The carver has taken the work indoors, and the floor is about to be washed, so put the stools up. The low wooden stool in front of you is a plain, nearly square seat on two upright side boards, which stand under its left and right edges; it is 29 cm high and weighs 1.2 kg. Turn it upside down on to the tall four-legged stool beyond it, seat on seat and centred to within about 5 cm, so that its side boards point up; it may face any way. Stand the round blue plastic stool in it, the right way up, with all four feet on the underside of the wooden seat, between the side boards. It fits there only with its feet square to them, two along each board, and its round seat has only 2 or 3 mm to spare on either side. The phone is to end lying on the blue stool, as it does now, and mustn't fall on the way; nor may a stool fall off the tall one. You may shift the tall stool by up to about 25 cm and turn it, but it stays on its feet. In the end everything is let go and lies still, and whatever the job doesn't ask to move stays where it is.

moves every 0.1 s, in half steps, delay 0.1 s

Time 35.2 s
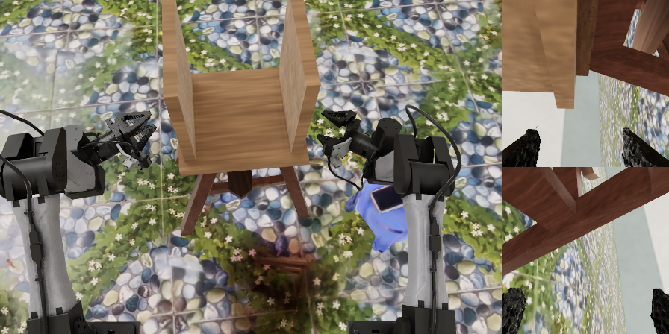C566 R549747391424521561504407537084 L438719379580503560501600494057

R562446530513560483500 L495480510508498501500
R560448522513558483500 L495480510508498501500
R557446518513558481500 L495480510508498501500
R555442512513556481500 L497482508506498502500
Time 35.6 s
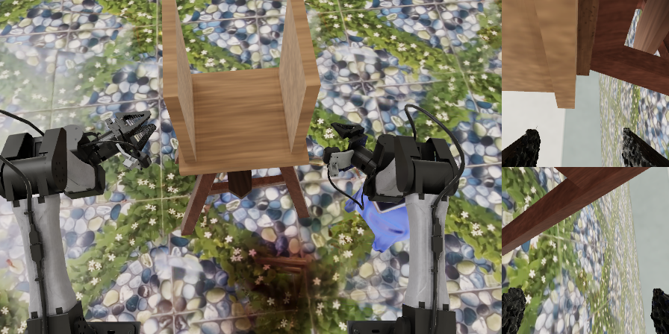C566 R557755385444535575507411546084 L437719379580502560501600495057

R549440509515556479500 L496486506
R542436505515554479500 L498494504
R542438499515554479500
R542438495517554479500
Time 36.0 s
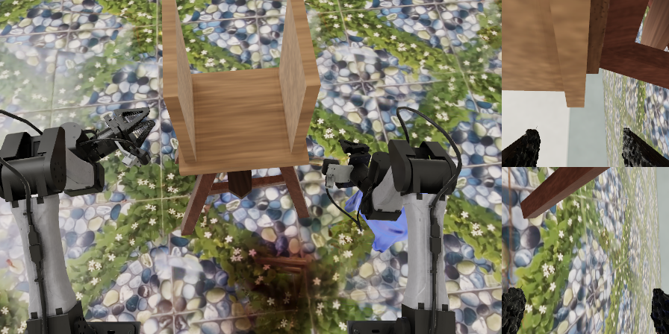C566 R563762375466549581510417554084 L437716380580501560500600498057

R544436493517556479500
R541436489518556477500
R539436487518556477500
R531426514525544482500
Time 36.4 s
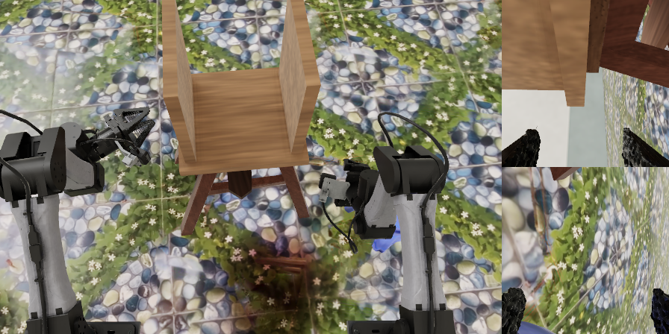C566 R566768362490560580513421561084 L437716380580501560500600498057

R531428510527546482500
R532436500527548482500
R524438502527540484500
R523454488525542484500
